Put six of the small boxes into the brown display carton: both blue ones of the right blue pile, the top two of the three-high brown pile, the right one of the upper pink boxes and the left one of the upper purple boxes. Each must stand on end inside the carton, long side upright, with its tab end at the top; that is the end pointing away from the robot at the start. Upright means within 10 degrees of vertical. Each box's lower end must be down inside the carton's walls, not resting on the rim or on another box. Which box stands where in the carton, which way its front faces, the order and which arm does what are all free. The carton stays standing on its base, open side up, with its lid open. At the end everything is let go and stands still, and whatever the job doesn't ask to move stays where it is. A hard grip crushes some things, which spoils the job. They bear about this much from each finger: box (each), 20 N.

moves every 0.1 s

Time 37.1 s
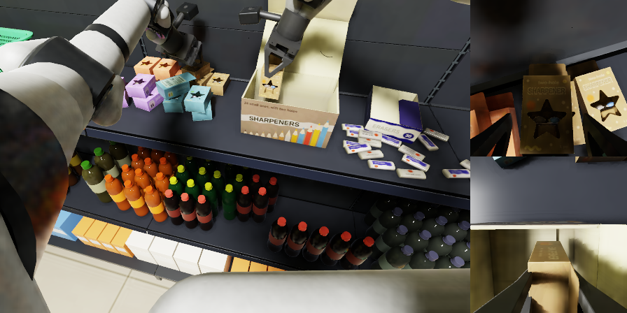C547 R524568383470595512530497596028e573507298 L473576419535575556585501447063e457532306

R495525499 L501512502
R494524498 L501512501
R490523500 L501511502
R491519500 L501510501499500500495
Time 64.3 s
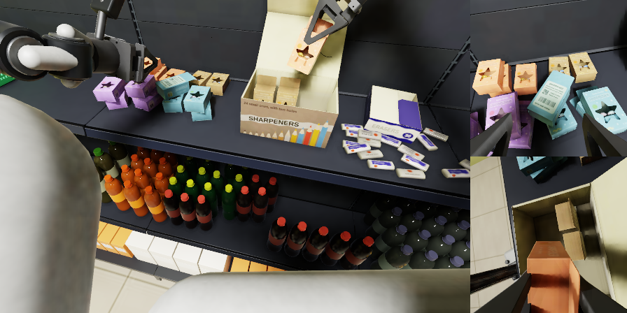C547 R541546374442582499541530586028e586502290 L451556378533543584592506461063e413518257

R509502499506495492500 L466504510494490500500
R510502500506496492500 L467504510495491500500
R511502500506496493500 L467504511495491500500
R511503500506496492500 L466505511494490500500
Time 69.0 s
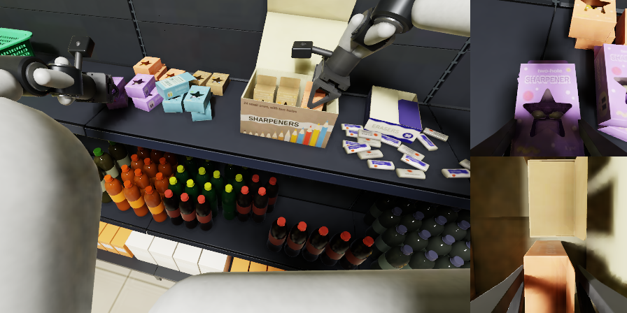C547 R551581374466593511529499596044e596512288 L418583390505559580600501493045e415534270

L501498500500500500495
L501498500500500500495
L500498500500500500495
L499499500500500500495
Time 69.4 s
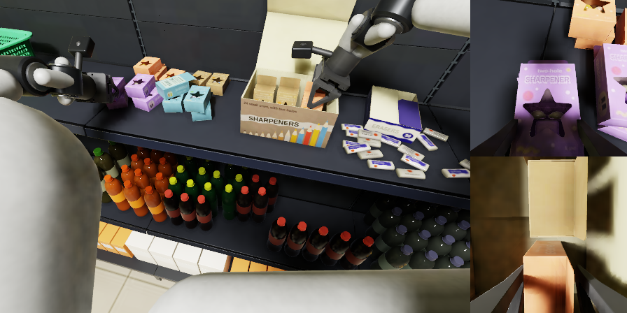C547 R551581374466593511529499596044e597512288 L418583390505559580600501493044e415534270

R500490500 L500489500500500500507
R500481500 L500478500
R500469500 L504464499501501500500
R499460499 L509451500504503500500
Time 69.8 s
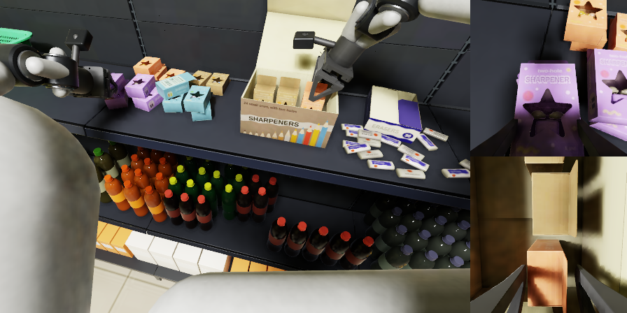C547 R550574374466593511528499596044e596510287 L419577389507560579600500492044e415531269

R499459499498501501500 L519455499507505500500
R500463499497502502500 L526468496508507499500
R500466499497503502500 L532478494508508499500
R497479498498501501500 L519490495504505500500
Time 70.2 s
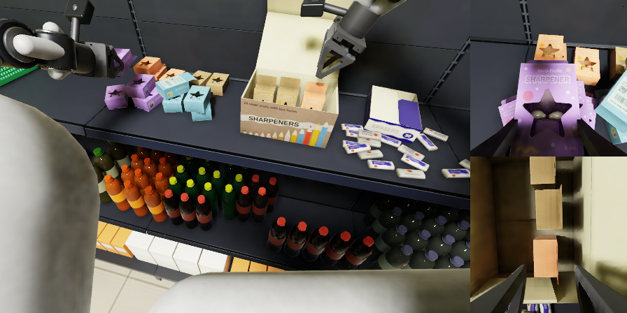C547 R551560375464593511530500595044e594504286 L430563389515551585598501482044e414525265

R493482498496502504507 L519492494505505499500
R492482497493504507507 L526491493507507499500
R493478498492506509500 L537490491508510498500
R494485498495503506500 L522494495505506499500
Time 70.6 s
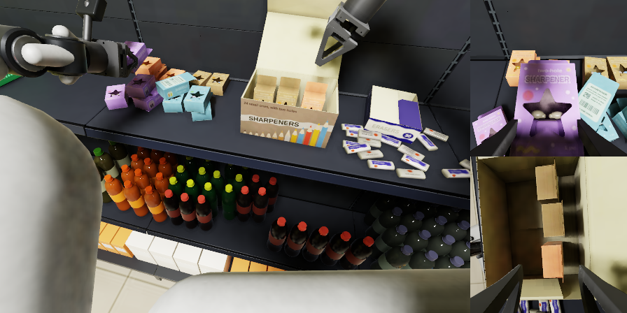C547 R549554375457590507535509593050e593503287 L441560386524543587596501473044e413524262

R493488498495503505500 L520496494504506500500
R492489497493504507500 L527493493507507500500
R491487498493505509500 L538492491508510499500
R494491498495503506500 L523496495505506499500
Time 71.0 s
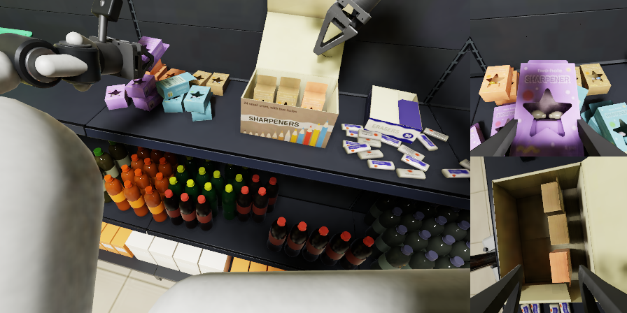C547 R547549375450587504539518590050e591503288 L452557384533535588593503464044e413524261

R494494497494503505500 L521497495505506499500
R492492497493504507500 L528494493507508499500
R490489498493505509500 L539494490508511498500
R493494498495503506500 L524497494505507499500
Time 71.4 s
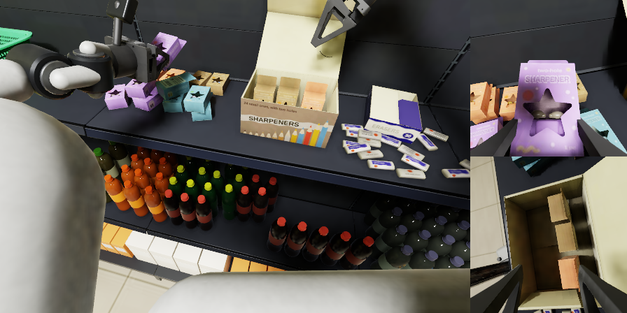C547 R545546375443582502542527587050e589503289 L462555382541527587589507455044e413525261

R493497497494503506500 L523497494505506499500
R492495497492504508500 L532494493507508499500
R491492498492505509500 L541494491508510498500
R493495498495502506500 L526497494505507498500
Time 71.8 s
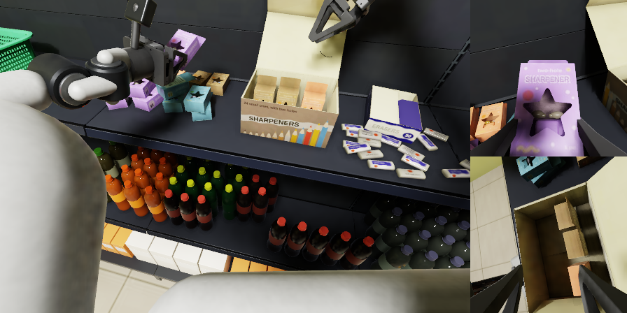C547 R543544375437577500544536582050e588503291 L473553379550519584584510447044e413528262

R492496497495502506500 L524497494505507498500
R492494497493504508500 L532494493507508499500
R492493498492505509500 L541493490508510498500
R493496498494503506500 L527495493505507498500
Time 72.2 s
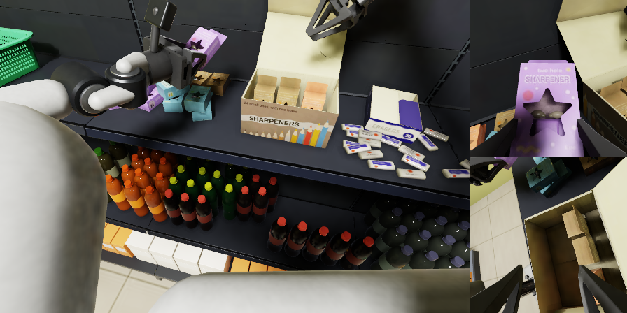C547 R541542375430572498545545577050e587504292 L484552377559512580579514440044e414532265

R492496498494503506500 L524496494505507498500
R491493498493504508500 L531494493507509499500
R491492498493504510500 L540493490508510498500
R493495497495502506500 L527495492505507498500
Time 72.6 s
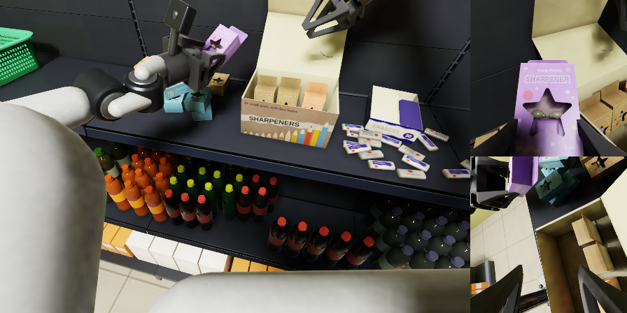C547 R539540375424565497544554571050e586505293 L495550375567505574573519434044e415538268

R494496498495503506500 L526495493506507498500
R492494498494504507500 L530494493507508499500
R493494499493504507500 L535494491507509498500
R495497500495503505500 L525495493505507498500
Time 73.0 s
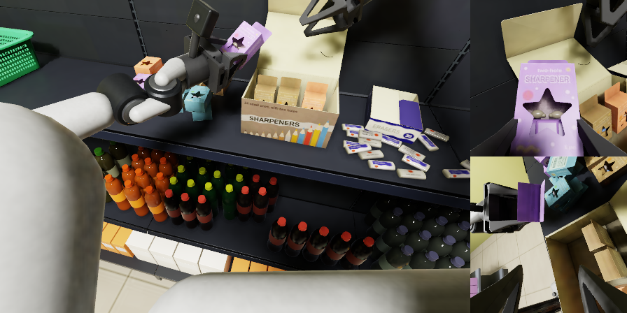C547 R537538375419558497542562566050e586505294 L506548372574498567566525429044e417543272

R495496499496503505500 L519496496504505498500
R495496498496502505500 L516497496504505499500
R497497500497502503500 L515497496503505499500
R498498500497502503500 L512498497502503499500
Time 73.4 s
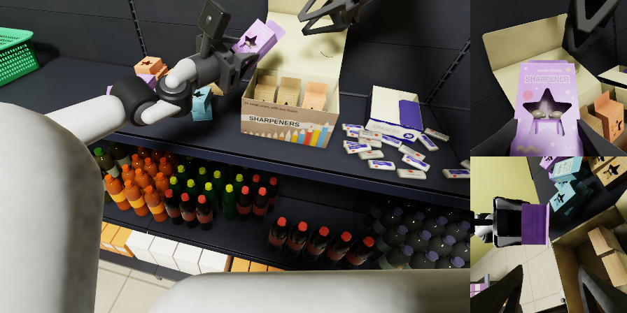C547 R536537374416554497541567562050e585506295 L512547371578494563562527426044e419547274

R496498499497501502500 L510498497502503499500
R497498499497501502500 L509498497502503499500
R497498499498501502500 L508498498502502499500
R498497499498502502500 L509499498502502499500
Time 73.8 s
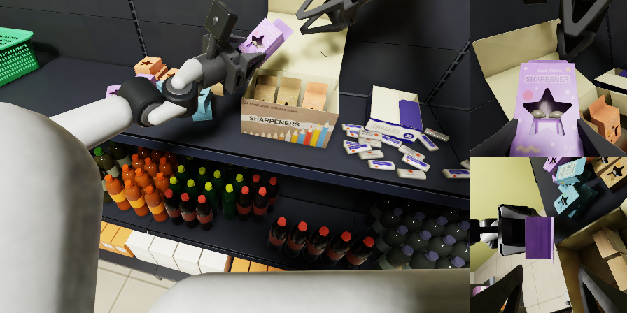C547 R535537374414551497540569560050e585506295 L515546370579492560560529425044e420548276

R498498499498502502500 L508499498502502499500
L504499499
L502499499
hold
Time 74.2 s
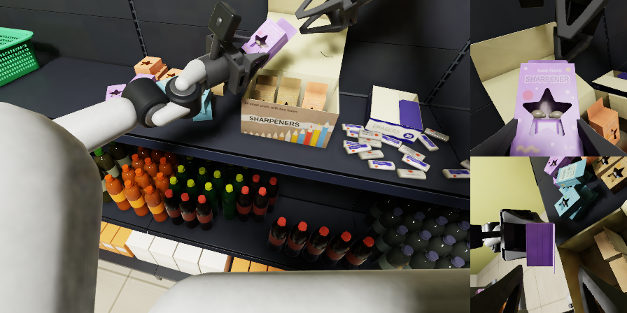C547 R535537374414550498540570559050e585507295 L517546370580491560559530425044e421549276

hold
hold
hold
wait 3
R493500500
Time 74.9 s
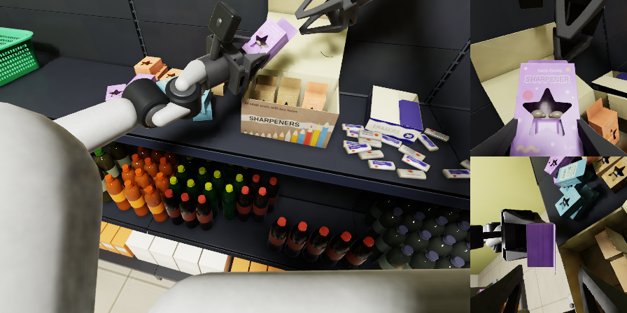C547 R534537374414550498540571558050e585507295 L517546370580490559559530425044e421550276

R486501501
R478505500
R473509498
R475510497
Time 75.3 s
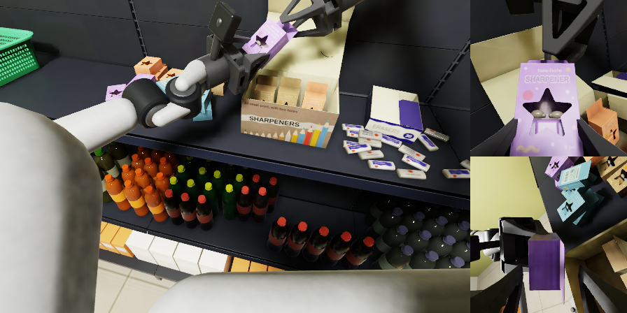C547 R526539374413550498540571558050e585508296 L517546370580490559559530425044e421550276

R480510498
R486507500500499499495
R489506500501499499495
R493503500501499500495
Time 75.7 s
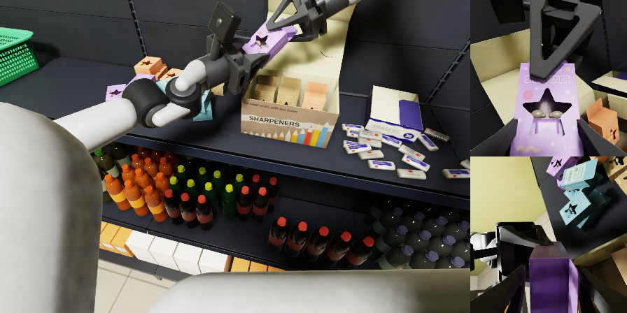C547 R521541373414550498540571559045e584510297 L517546370580490559559530425044e421550276

R498502500500500500495e497495499
R500500501500500500495e497494498
R500498501501500500495
R498495501501500501495
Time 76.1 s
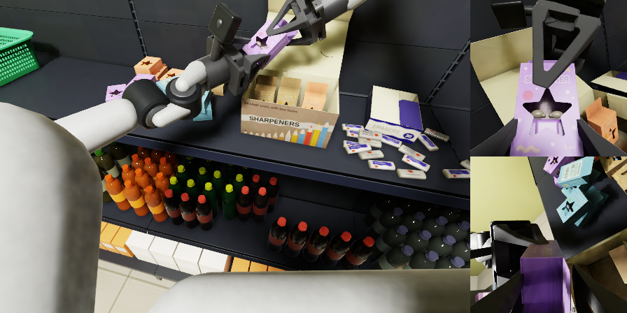C547 R521543373414551498541571558037e583510297 L517547370580491559559529425044e421550276

R499496501501500501495 L500498500
R499497500501500501495
R499498500501500500495 L500498500
R500499500500500499495 L500498500
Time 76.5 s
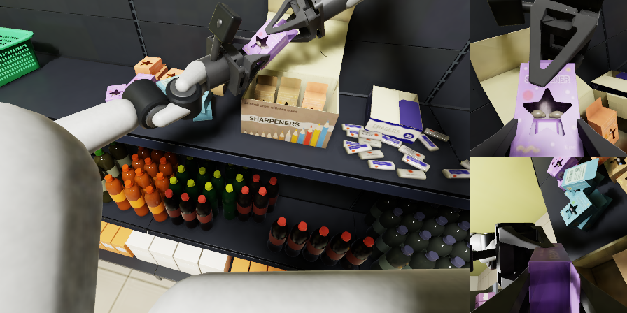C547 R520542373413550498539571559030e583509297 L517547370580491559559529425044e421550276

R501500501500500499495
R501499500500500500495
R501500500500500500495
R500499500500500500495
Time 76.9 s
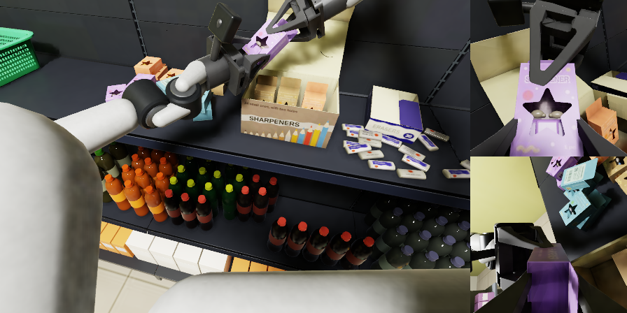C547 R520542374414550498540571559028e583509297 L517547370580491559559529425044e421550276

R500499500500500500495
R500499500500500500508 L500499500500500500520
L500499500500500500520
L500499500500500500513
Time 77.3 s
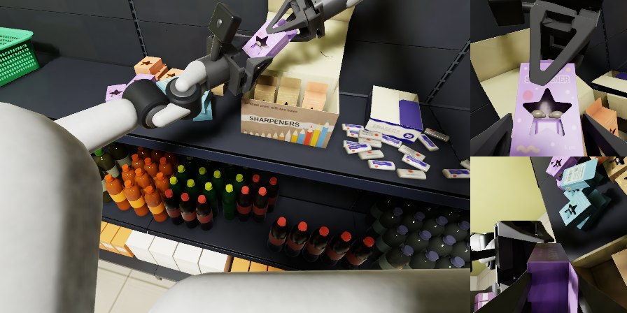C547 R520542374414550498540571559028e583509297 L517547370580491559559529425062e421549276

hold
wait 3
R505495502 L492497494
R510490504 L483495488
R513487505501499498500 L475499489494496502500
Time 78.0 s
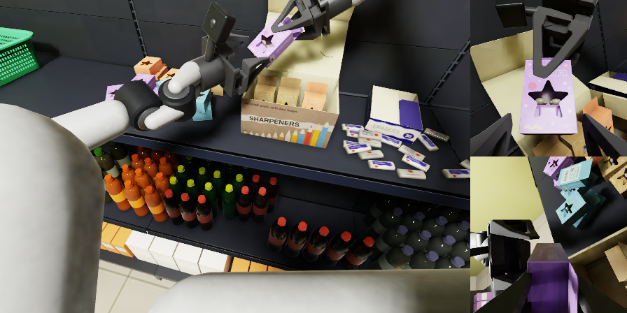C547 R524541375414552498541570559028e583508297 L514546366580491559559528424063e419546273

R511485503503497496500 L472503495489491504500
R503491499505494494500 L474505500487488505500
R499497498507493492500 L477504503487487505500
R497503497508493490500 L479505505486487505500
